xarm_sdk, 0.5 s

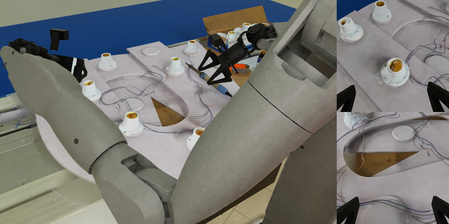R 457 48 168, 26 78 -57, 95 -32 -1, 88. L 616 451 224, 55 -57 -61, -73 -68 -2, 89. Camera -152 594 639, 66 -43 -62, -54 -84 1
right.set_servo_cartesian([457.4, 48.3, 167.9, -179.5, -55.5, 70.7])
right.set_gripper_position(831)
left.set_servo_cartesian([615.8, 450.6, 224.4, -178.5, -52.1, -47.9])
left.set_gripper_position(839)

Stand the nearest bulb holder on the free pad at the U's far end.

right.set_servo_cartesian([394.0, 91.8, 174.3, -180.1, -55.5, 83.0])
right.set_gripper_position(844)
left.set_servo_cartesian([615.6, 447.8, 224.4, -179.5, -52.4, -47.4])
left.set_gripper_position(850)
